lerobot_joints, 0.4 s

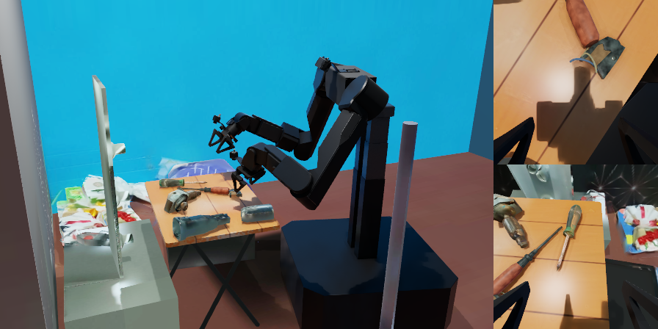R joints -13 20 -2 -102 -28 13 66, 485 -269 149, 74 22 -64, 28 -96 0, 99. L joints 39 -22 -68 103 44 23 -74, 388 2 76, 25 -32 -91, -72 -70 5, 88. Camera 591 1778 817, -11 -93 -34, -99 12 0
{"right_j1.pos": -13.3, "right_j2.pos": 20.1, "right_j3.pos": -2.5, "right_j4.pos": -102.1, "right_j5.pos": -27.6, "right_j6.pos": 13.5, "right_j7.pos": 66.0, "right_grip.pos": 99, "left_j1.pos": 38.7, "left_j2.pos": -22.5, "left_j3.pos": -67.5, "left_j4.pos": 103.5, "left_j5.pos": 43.8, "left_j6.pos": 23.1, "left_j7.pos": -73.7, "left_grip.pos": 88}

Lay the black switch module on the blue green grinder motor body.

{"right_j1.pos": -13.2, "right_j2.pos": 20.2, "right_j3.pos": -2.5, "right_j4.pos": -102.1, "right_j5.pos": -27.6, "right_j6.pos": 13.5, "right_j7.pos": 66.0, "right_grip.pos": 99, "left_j1.pos": 48.0, "left_j2.pos": -17.5, "left_j3.pos": -74.0, "left_j4.pos": 93.6, "left_j5.pos": 50.4, "left_j6.pos": 8.6, "left_j7.pos": -71.4, "left_grip.pos": 93}
